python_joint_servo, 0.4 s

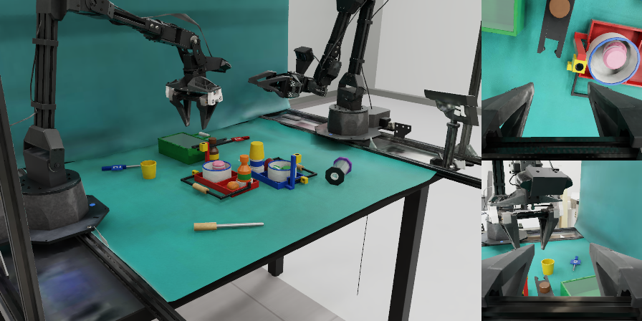R joints -19 -8 80 -2 -83 0, 94 -167 221, 27 94 20, 96 -28 1, 53. L joints 11 11 7 0 67 -4, 84 60 145, 3 -9 -100, -97 -26 0, 51. Camera -876 703 463, 72 -60 -35, -64 -77 0
right.servo_j([-0.325, -0.144, 1.395, -0.037, -1.457, 0.008])
right.gripper.move(0.053)
left.servo_j([0.196, 0.191, 0.123, 0.008, 1.164, -0.069])
left.gripper.move(0.051)

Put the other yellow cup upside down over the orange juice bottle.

right.gripper.move(0.054)
left.servo_j([0.393, 0.064, 0.430, -0.004, 1.085, -0.078])
left.gripper.move(0.054)
